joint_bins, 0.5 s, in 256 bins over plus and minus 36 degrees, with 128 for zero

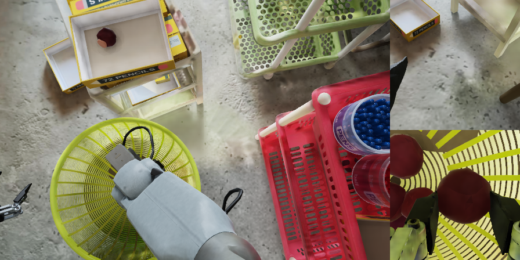R joints -120 -78 62 103 137 -29 9, 427 -49 344, 6 13 -99, 71 -71 -4, 36. L joints 101 -45 -55 -127 -49 34 7, 409 307 407, 76 -27 -59, -30 -95 5, 92. Camera 441 -205 1160, 14 3 -99, 1 -100 -3

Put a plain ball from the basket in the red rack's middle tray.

218 122 124 209 198 135 217 93 128 128 128 128 128 128 128 255
